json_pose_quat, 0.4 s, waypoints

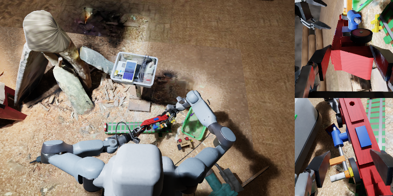R 398 -137 298, -40 69 -60, 92 27 -30, 61. L 330 -5 285, 54 -77 -34, -33 17 -93, 57. Camera 25 -30 1568, 40 1 -92, 3 -100 0
{"right": {"position": [0.398, -0.137, 0.298], "rotation": [0.420, -0.587, -0.676, -0.146], "gripper": 0.061}, "left": {"position": [0.330, -0.005, 0.285], "rotation": [0.126, -0.314, 0.756, -0.561], "gripper": 0.057}}

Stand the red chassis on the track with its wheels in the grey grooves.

{"right": {"position": [0.430, -0.122, 0.290], "rotation": [0.417, -0.503, -0.750, -0.107], "gripper": 0.062}, "left": {"rotation": [0.126, -0.314, 0.755, -0.561], "gripper": 0.016}}
